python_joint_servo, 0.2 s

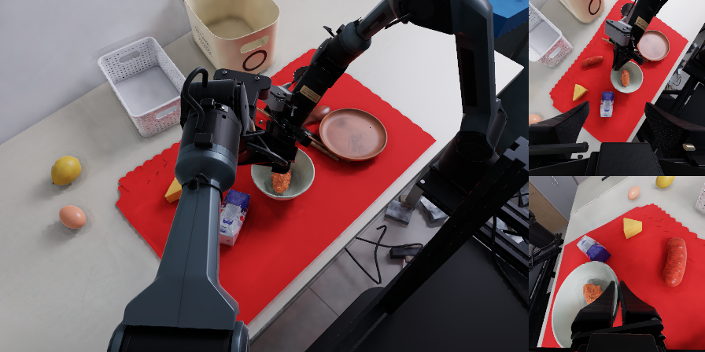R joints 19 119 -52 81 53 -116, 288 -40 56, -4 79 -61, 90 -23 -36, 7. L joints -46 75 -67 -6 62 14, 215 66 231, 22 -34 -91, -83 -56 1, 98. Camera -90 299 785, 39 -34 -85, -67 -75 0
right.servo_j([0.340, 2.082, -0.910, 1.410, 0.924, -2.020])
right.gripper.move(0.007)
left.servo_j([-0.804, 1.317, -1.174, -0.107, 1.076, 0.246])
left.gripper.move(0.098)

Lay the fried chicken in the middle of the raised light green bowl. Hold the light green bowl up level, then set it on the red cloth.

right.servo_j([0.346, 2.097, -0.902, 1.402, 0.927, -2.026])
right.gripper.move(0.000)
left.gripper.move(0.100)
